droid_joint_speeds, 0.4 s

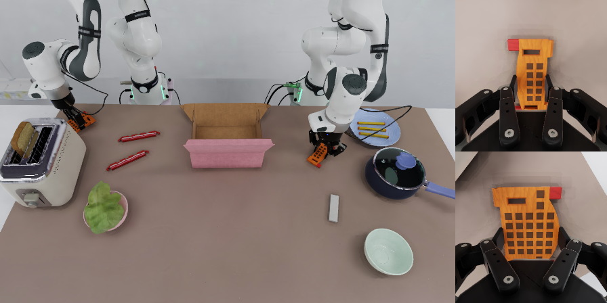R joints -34 -18 -6 -162 -5 145 7, 287 -628 13, 0 -1 -100, -65 -76 1, 74. L joints -5 -8 -9 -150 -2 142 31, 420 335 15, 0 1 -100, -64 -77 0, 42. Camera 1052 -32 900, -58 1 -81, 0 100 2

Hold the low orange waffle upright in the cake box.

[0.01, 0.04, 0.00, -0.01, -0.01, 0.05, 0.01, 0.61, -0.10, -0.06, 0.05, -0.06, 0.01, 0.02, 0.63, 0.99]
